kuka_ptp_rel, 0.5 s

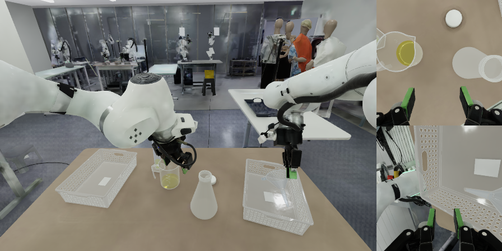R joints 9 12 -13 -108 6 80 -79, 420 -407 139, -62 11 -78, 75 -22 -62, 28. L joints -24 -8 -22 -129 4 138 -13, 412 12 187, 28 -14 -95, -54 -84 -3, 69. Camera -74 -36 591, 90 1 -45, 1 -100 -1

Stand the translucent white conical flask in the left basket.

R: GRIP(27.6)
L: PTP_REL {A1 -1.85, A2 5.66, A3 -2.72, A4 8.29, A5 1.91, A6 -5.98, A7 -5.81}
L: GRIP(68.3)
